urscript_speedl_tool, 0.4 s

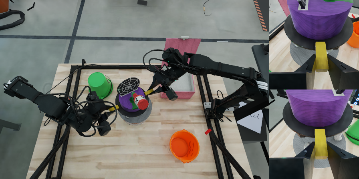R 65 625 291, -73 58 -37, -44 1 90, 16. L -112 625 203, 73 57 37, 45 0 -89, 16. Camera 919, -2 90 44, 100 2 0

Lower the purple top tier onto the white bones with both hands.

speedl(in_tool([-0.010, 0.012, -0.010, 0.02, 0.01, -0.02]), a=5) # right
rq_move(255) # right
speedl(in_tool([0.007, -0.006, 0.012, 0.03, -0.01, -0.01]), a=5) # left
rq_move(255) # left
